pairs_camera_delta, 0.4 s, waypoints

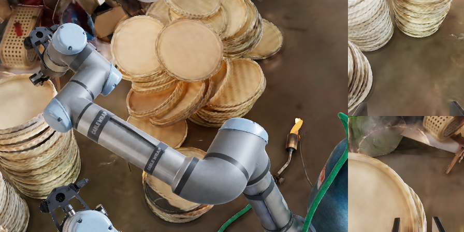R -383 -114 1297, -44 23 87, 67 -55 49, 39. L -239 264 1026, -32 21 93, 78 -50 38, 88. Camera 1408, 0 -60 -80

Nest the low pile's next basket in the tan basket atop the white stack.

R: position x=+104 y=-57 z=-90
